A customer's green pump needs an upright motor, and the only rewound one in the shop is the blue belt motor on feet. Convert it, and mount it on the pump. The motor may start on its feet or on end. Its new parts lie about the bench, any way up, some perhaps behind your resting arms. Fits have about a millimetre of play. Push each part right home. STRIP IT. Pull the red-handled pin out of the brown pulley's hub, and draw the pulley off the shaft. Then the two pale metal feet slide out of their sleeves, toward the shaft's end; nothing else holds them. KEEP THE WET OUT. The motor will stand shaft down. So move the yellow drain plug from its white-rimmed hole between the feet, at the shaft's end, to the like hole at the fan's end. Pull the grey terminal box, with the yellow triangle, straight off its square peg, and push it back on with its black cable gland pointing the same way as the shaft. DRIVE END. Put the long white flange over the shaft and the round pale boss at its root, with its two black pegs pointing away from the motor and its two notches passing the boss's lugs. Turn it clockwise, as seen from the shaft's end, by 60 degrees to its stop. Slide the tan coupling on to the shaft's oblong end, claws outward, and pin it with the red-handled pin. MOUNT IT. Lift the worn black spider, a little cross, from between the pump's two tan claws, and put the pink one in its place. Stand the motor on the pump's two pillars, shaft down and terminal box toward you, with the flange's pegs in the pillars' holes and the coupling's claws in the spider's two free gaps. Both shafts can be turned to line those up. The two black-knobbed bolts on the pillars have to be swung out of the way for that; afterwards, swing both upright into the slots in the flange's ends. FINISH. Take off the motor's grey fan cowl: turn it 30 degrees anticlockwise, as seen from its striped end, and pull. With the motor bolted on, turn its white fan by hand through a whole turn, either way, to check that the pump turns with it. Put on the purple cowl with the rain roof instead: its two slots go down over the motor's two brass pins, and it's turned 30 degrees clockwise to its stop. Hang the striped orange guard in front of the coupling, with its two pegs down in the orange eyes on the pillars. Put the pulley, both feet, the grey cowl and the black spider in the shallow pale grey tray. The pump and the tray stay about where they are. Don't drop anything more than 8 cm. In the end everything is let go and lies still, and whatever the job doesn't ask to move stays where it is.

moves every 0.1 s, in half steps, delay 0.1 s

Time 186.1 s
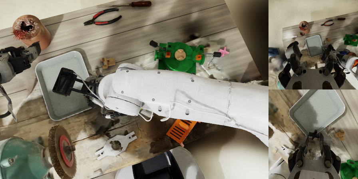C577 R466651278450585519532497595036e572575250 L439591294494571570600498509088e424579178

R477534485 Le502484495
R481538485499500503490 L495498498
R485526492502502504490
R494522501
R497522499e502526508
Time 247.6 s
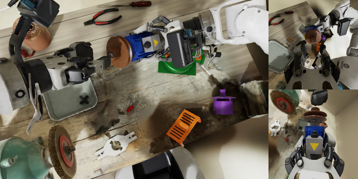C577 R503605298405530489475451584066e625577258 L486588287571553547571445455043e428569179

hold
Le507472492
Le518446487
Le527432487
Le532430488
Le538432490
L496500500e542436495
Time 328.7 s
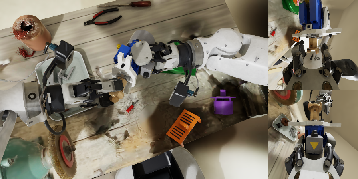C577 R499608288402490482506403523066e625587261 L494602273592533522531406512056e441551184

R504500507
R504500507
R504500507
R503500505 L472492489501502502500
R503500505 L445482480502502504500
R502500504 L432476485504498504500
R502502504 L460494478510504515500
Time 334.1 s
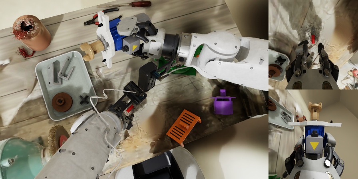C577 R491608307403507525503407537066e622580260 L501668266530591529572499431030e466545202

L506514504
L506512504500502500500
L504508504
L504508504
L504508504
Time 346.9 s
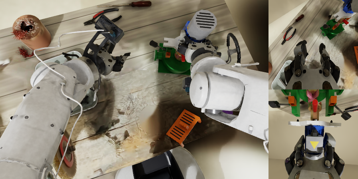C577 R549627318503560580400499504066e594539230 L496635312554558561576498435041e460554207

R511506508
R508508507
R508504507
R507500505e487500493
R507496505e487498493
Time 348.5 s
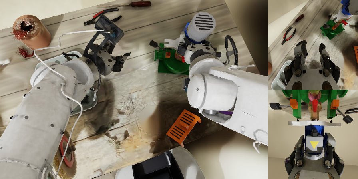C577 R550629318504560580400501505065e590539228 L496635312554558561576498435041e460554207

R504498503
R504498503
R504498503
R504498503
R504498503
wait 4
R501504502
R499510503502502499490
R499514503
R497516499
R500516500
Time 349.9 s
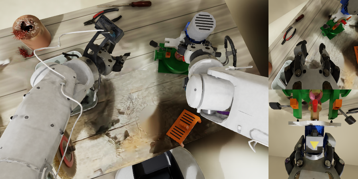C577 R551630319506558581400502506065e589539229 L496635312554558561576498435041e460554207

R497516499
R499512498
R499506498
R499504498
R499504498
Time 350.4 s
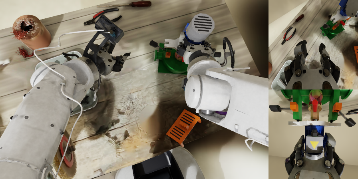C577 R551632319506558581400502506065e588540230 L496635312554558561576498435041e460554207

R499504498
R499504498
R499504498
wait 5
R498506501
R498512501
R500514500
R500506500
hold
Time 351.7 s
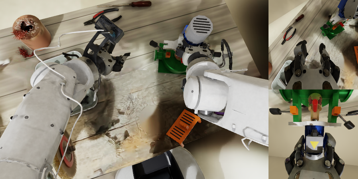C577 R551633319505558581400502506065e587541231 L496635312554558561576498435041e460554207

hold
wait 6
R500502500500498500520
R500502500500498500520
R501502497499500498517
R503504496
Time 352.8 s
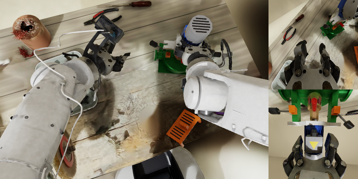C577 R550633319505558582400501505082e587541230 L496635312554558561576498435041e460554207

R501504497
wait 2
R500484473
R497466450
R492454444
R495452445502498504500
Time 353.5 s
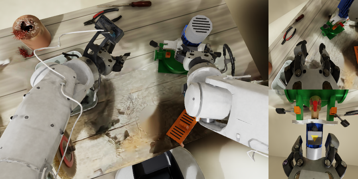C577 R550630313506558581400502506084e589538226 L496635312554558561576498435041e460554207

R497452441501498506500
R500456446499500507500
R512468462497498517500
R527480473495496530500
R538488483493498535500
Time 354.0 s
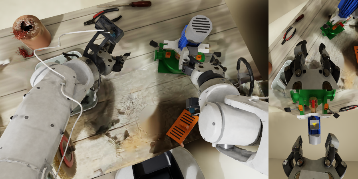C577 R551621301498559580400492504084e598532217 L496635312554558561576498435041e460554207

R538492487491498536500
R539496489488498535500
R539496489488498533500
R538496490488498533500
R538496490488498535500
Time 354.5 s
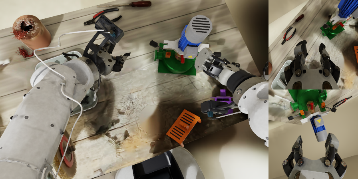C577 R559620299477563575408462503084e624532215 L496635312554558561576498435041e460554207

R538496490486500534500
R538496490483500533500
R534494492483498533500
R536494491483498533500
R521494494471530548500e571552494
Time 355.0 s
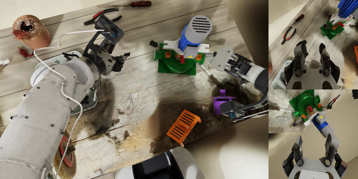C577 R568619296457563565422438509084e646541211 L496635312554558561576498435041e460554207

R508496498456560564500e550548511
R496498497454568568500
R496498497453568566500
R496500496453566566500
R495500498453568566500
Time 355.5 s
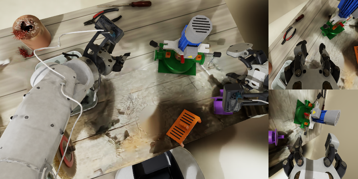C577 R570619295457563565487424564084e658552213 L496635312554558561576498435041e460554207

R497500499451568567500
R496500497451568567500e533560526
R496500497451568567500e534568528
R494500496451566567500
R495498498453566566500
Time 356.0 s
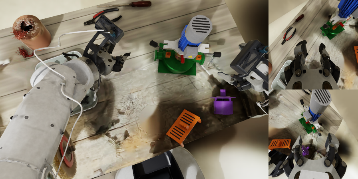C577 R569619295459566563568476569084e665564218 L496635312554558561576498435041e460554207

R496498500454568568500
R513510509460538549460
R530524519468508530460
R545528531470502524467 L522502504505498497500
R545524531469502522486e516558496 L547504508508494494500
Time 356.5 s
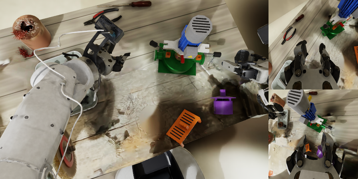C577 R572622297452570552587531538048e670579221 L497635313553557562577498436041e460554207

R544526534468504521495 L566508503507496492500
R541528533470504520500 L566510503508496494500
R538534530467504519500 L564508504510496493500
R535540529466504517500 L566510503509496491500
R527546531464502513500 L564510504507496492500
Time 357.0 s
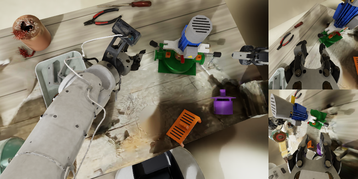C577 R582629304439573532579556524039e671585223 L510635315553548570580499440041e463555209

R520550530464502513500 L566510503507496492500
R512554528467502510500e464480549 L542506499504500496500
R504552522471502505500 L518506496
R498542519478502504500
R501524511488500504500
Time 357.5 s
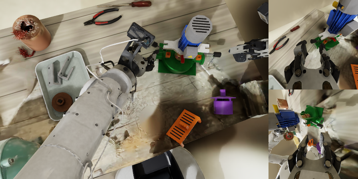C577 R584639310432572512573568505039e663579233 L519636316553543573581498442041e466557212

R500520509490500503500
R496518509490500503500
R497520508489500501500
R498516505490500503500
R497514508492500502500
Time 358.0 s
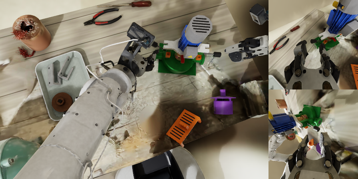C577 R584644312430571505571570498039e658579239 L519636316553543573581498442041e466557212

R496514506494500501500
R496512506494500501500
R498512505492500502500
R498508505
R499504503
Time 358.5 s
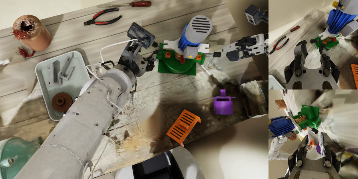C577 R584648314429571500571570493039e655579242 L519636316553543573581498442041e466557212

hold
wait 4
R484514499
R468530498
R462532496
R467524496
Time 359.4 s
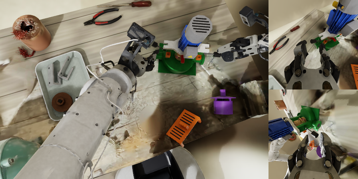C577 R580651314429571501570571493039e653580244 L519636316553543573581498442041e466557212

R483494497
R496472496
R497456499
R496454500501500497500
R489454501501500493500
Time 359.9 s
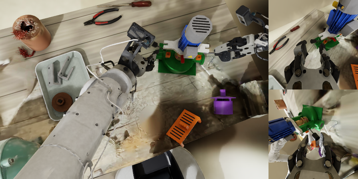C577 R577648314430571500571570492039e652579245 L519636316553543573581498442041e466557212

R483456502502498490500e495482498
R477460503501498488500e488482504
R470464504501500488500
R466468504502500486500
R466472504502500486500
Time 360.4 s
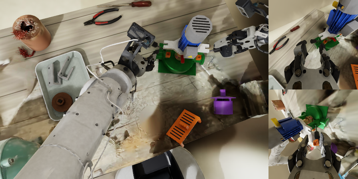C577 R573639314437578500578563492039e649574245 L519636316553543573581498442041e466557212

R468478503502498490500
R475486504501500493500
R481490503499500494500
R486494503
R487496502501500497500
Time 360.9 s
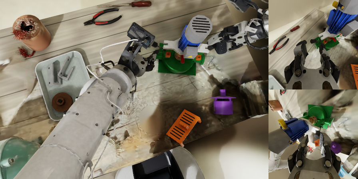C577 R566635315443582499582556492039e643569247 L519636316553543573581498442041e466557212

R489498501500502496500
R485496501
R485496501500500496500
R492498502
hold
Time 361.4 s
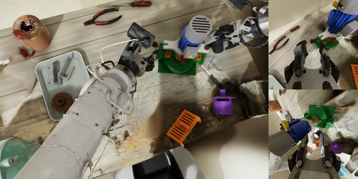C577 R563635315446584500584554492039e640568248 L519636316553543573581498442041e466557212

hold
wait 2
R517476498507494501500 L511508513
R535452498514490502500 L521518525
R536454500514494502500 L521518521
R528470497521488503500 L522514522
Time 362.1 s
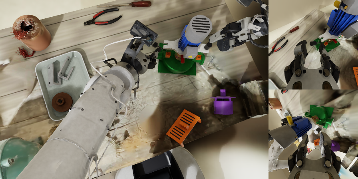C577 R567629315446584502584554499039e643567246 L522638319553543573581499442041e468559214

R524482495530480503500 L527510527
R526482494532480502492 L530498516
R526484494532480502492 L529484504
R524484495533480499494 L531478500500498500486
R524484495533480499500 L538478496500500500486
